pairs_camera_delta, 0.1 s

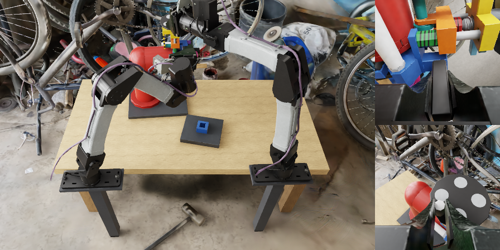R -60 -358 1085, -66 -49 57, 74 -55 39, 14. L 5 -287 1177, -17 -81 56, 10 -58 -81, 18. Camera 1402, 0 -66 -75

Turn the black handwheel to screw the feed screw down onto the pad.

R: position x=-11 y=-4 z=+1 rotation rx=+0.5 ry=-1.2 rz=+1.7 grip=-14 | L: position x=-5 y=+5 z=+12 rotation rx=-1.5 ry=-3.1 rz=-1.2 grip=-18
